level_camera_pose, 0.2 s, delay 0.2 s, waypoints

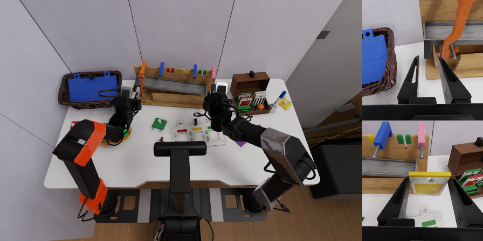R 149 640 495, 10 34 93, 99 -1 -10, 56. L -223 719 560, 5 26 97, 99 11 -8, 28. Camera 855, 0 87 50, 100 0 0
R537660374510534593599499490056 L444680390505526597599511492028

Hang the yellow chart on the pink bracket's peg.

R536660378508536593600501491015 L445680390505525597599510492028
